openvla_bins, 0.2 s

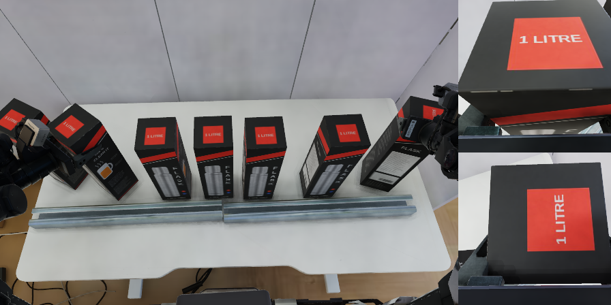R 443 -65 716, 25 -32 91, 95 25 -17, 84. L -343 -33 731, 59 -54 61, 80 52 -31, 87. Camera 891, -1 -49 -87

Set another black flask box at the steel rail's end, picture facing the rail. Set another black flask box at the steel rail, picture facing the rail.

128 129 128 128 128 128 203 128 128 128 128 128 128 211
